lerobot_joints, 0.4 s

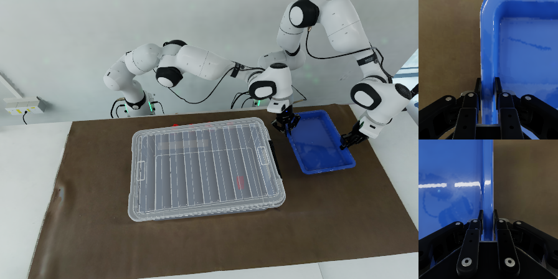R joints 58 51 14 -57 -34 128 81, 389 370 107, 40 26 -88, 8 -96 -25, 17. L joints 4 -1 19 -126 -12 125 28, 486 614 105, 7 -16 -99, 8 -98 16, 19. Camera 978 -64 1036, -53 5 -84, 9 100 0
{"right_j1.pos": 57.6, "right_j2.pos": 50.7, "right_j3.pos": 14.5, "right_j4.pos": -57.2, "right_j5.pos": -34.3, "right_j6.pos": 127.8, "right_j7.pos": 81.0, "right_grip.pos": 20, "left_j1.pos": 3.6, "left_j2.pos": -0.8, "left_j3.pos": 18.6, "left_j4.pos": -126.3, "left_j5.pos": -12.4, "left_j6.pos": 125.0, "left_j7.pos": 27.9, "left_grip.pos": 21}

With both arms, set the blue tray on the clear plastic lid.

{"right_j1.pos": 53.2, "right_j2.pos": 36.0, "right_j3.pos": 16.7, "right_j4.pos": -68.6, "right_j5.pos": -30.9, "right_j6.pos": 124.9, "right_j7.pos": 78.0, "right_grip.pos": 0, "left_j1.pos": 1.7, "left_j2.pos": -9.2, "left_j3.pos": 14.8, "left_j4.pos": -120.5, "left_j5.pos": -7.0, "left_j6.pos": 111.9, "left_j7.pos": 17.4, "left_grip.pos": 0}
